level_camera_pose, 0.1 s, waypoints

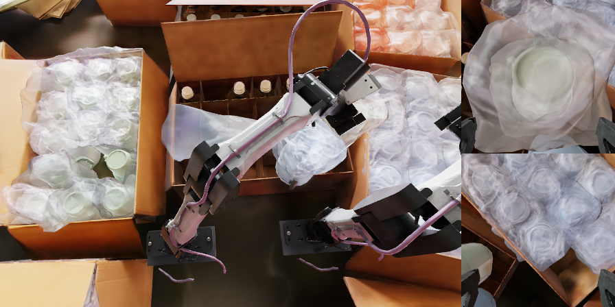R 529 530 221, 37 90 23, 57 -2 -82, 89. L 291 575 337, 62 73 29, 42 0 -91, 89. Camera 1099, -1 94 34, 100 1 0
R632632305537590523557498418089 L573644334562573529542500409089

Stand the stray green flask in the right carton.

R632633305535591524559500419090 L579662336561573529543500410090
